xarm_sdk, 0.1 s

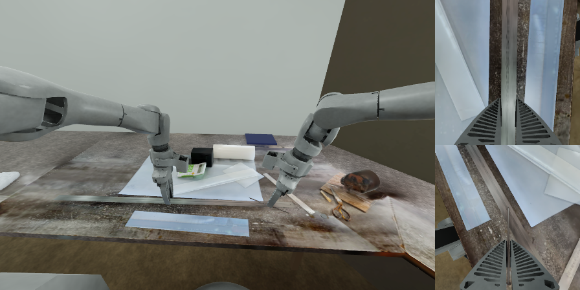R 265 -173 77, 13 22 -97, 86 -51 0, 6. L 320 235 45, -1 0 -100, -100 4 1, 28. Base. Camera -234 26 584, 89 1 -46, 1 -100 0
right.set_servo_cartesian([265.1, -172.7, 77.4, -179.9, -14.7, 59.1])
right.set_gripper_position(41)
left.set_servo_cartesian([320.0, 234.9, 44.8, 179.4, -0.2, -92.5])
left.set_gripper_position(201)
base.move(0.0, 0.0, 0.0)

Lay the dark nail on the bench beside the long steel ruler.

right.set_servo_cartesian([242.0, -189.3, 67.3, -179.8, -14.6, 64.3])
right.set_gripper_position(0)
left.set_servo_cartesian([325.5, 233.9, 46.7, 179.9, -0.3, -92.5])
left.set_gripper_position(0)
